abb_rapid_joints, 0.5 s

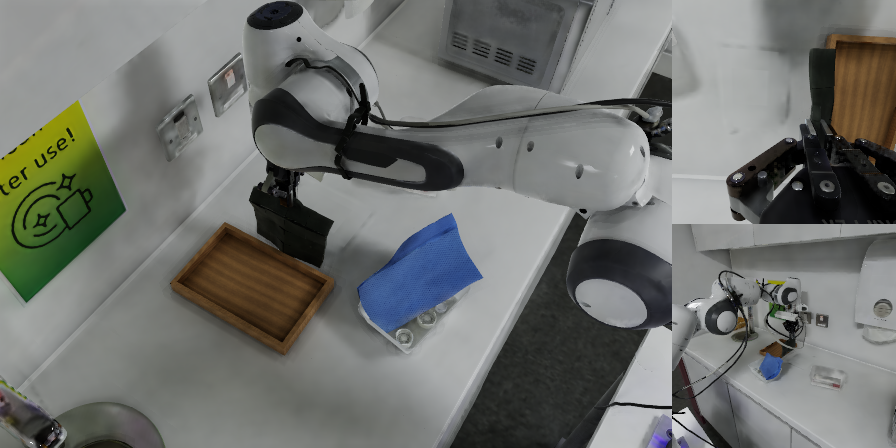R joints 2 41 1 -59 1 101 -5, 746 48 137, -1 2 -100, -14 99 2, 9. Camera 293 520 940, 36 -47 -80, -80 -60 0
MoveAbsJ [2.1,41.2,1.5,-59.3,1.4,100.6,-5.4], vmax, fine, tool0;
g_MoveTo 8.9;

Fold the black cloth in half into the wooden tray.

MoveAbsJ [9.1,43.2,2.0,-57.4,-0.4,100.9,3.9], vmax, fine, tool0;
g_MoveTo 0.0;
